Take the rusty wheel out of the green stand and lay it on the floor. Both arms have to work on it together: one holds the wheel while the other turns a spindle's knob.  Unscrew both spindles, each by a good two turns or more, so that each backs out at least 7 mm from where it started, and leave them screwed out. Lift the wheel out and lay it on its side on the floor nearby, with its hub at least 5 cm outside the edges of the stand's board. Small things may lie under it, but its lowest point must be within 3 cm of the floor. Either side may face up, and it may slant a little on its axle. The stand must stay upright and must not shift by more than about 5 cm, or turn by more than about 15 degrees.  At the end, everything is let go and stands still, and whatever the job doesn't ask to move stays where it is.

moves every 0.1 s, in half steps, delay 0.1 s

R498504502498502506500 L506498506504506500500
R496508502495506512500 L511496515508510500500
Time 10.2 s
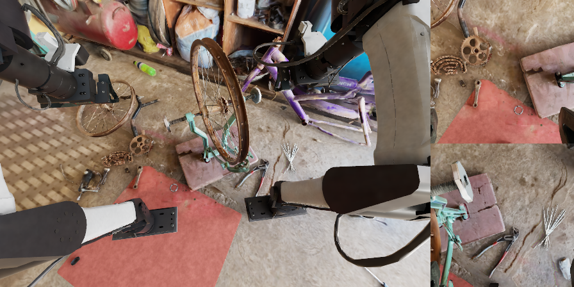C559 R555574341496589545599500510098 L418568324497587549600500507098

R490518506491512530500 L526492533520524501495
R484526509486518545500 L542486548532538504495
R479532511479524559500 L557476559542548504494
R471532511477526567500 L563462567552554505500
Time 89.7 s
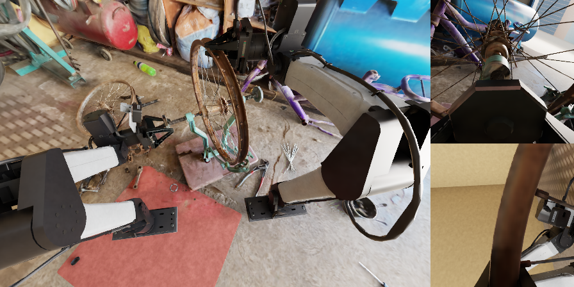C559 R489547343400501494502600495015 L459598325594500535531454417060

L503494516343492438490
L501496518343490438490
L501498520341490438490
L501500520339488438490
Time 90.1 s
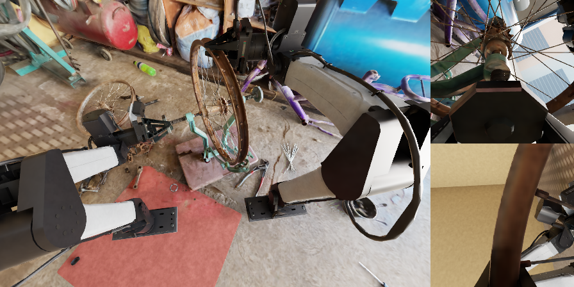C559 R489547343400501494502600495015 L460597325594498535508405471060

L501502522339486440490
L501506522337486440490
L499508522376486456490
L501510522417486472490
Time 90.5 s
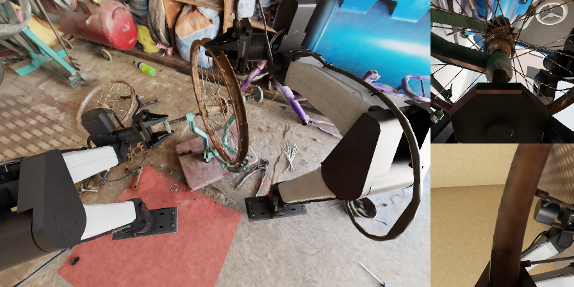C559 R489547343400501494502600495015 L460596325593498536483409538059

L499512520451488486527
L497514520470488493527
L497512516523492515519
L498506510574496534500
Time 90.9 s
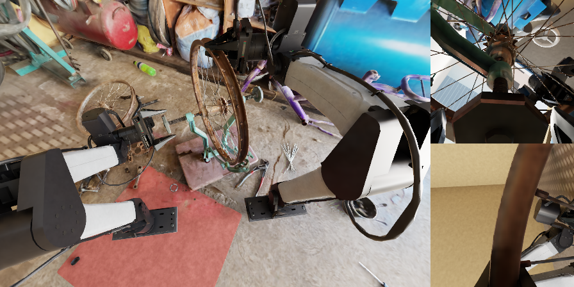C559 R489547343400501494502600495015 L459598326592500540477418552085

L500502508616498550500
L500498508637500559500
L500498506649500565500
L500498506655502568500
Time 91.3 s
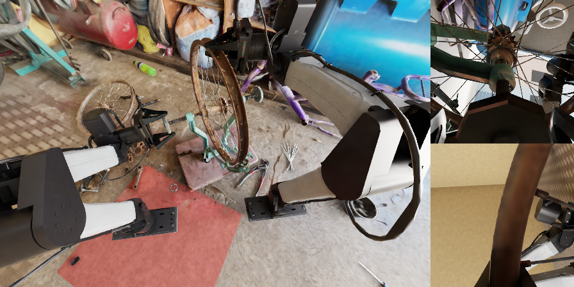C559 R489547343400501494502600495015 L459598327592499539499400501085

L500498504657502568500
L500496506661502568500
L500492506663502570500
L500492506665502570500
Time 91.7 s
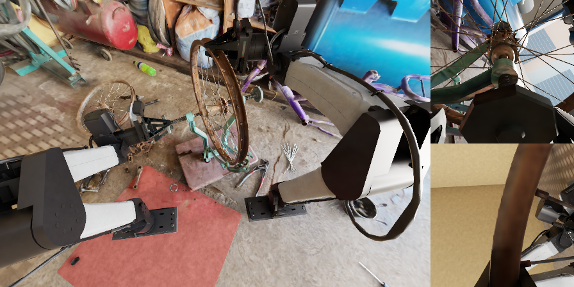C559 R489547343400501494502600495015 L459598327593500537526427436085

L500494506663502570500
L500494506663502570500
L500494506663502570500
L500494506663502570500
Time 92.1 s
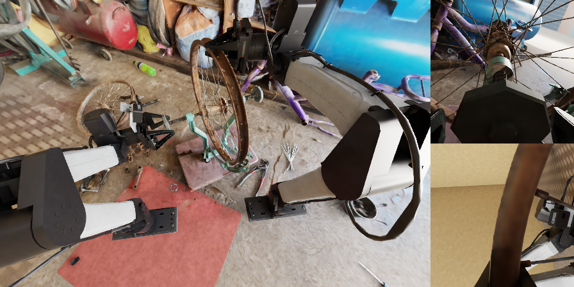C559 R489547343400501494502600495015 L459598326593502536536499407085

L500494506661502570500
L500494506661502570500
L500494506661502568500
L500494506659502568500
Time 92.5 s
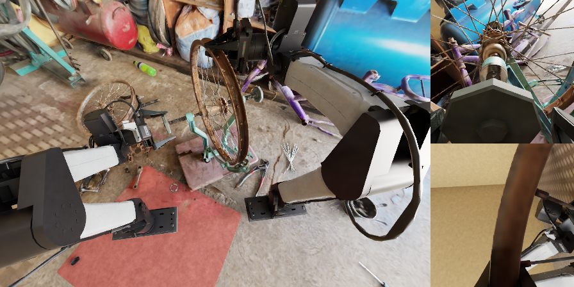C559 R489547343400501494502600495015 L459598326593504536523571434085

L500494506659502568490
L500496504657502568490
L500498504614500550494
L502498504571500531500
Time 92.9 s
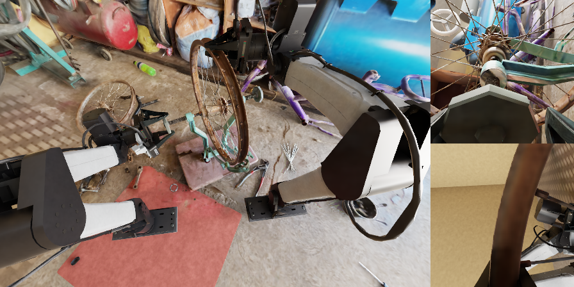C559 R489547343400501494502600495015 L459598326592505538495600498076

L502498504535498516500
L500498504518498509500
L500498504510498506500
L502498504506498504500
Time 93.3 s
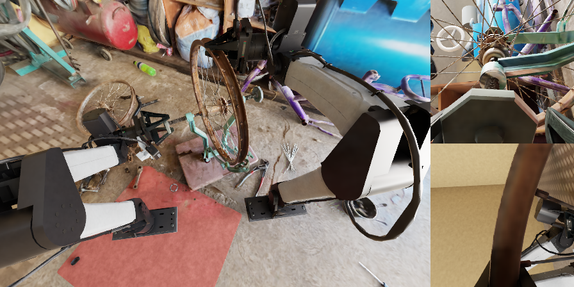C559 R489547343400501494502600495015 L459598326592505539489599513076

L500498504
L500494504
L500494504
L502494502
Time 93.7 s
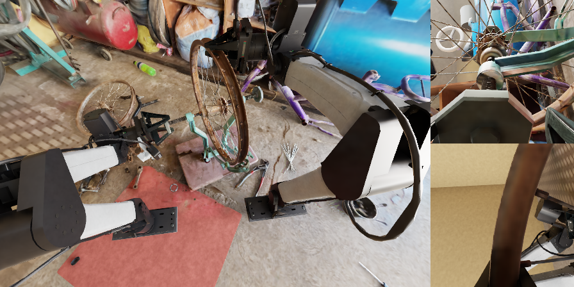C559 R489547343400501494502600495015 L459598326592506540488598514076

L502496502
hold
hold
hold
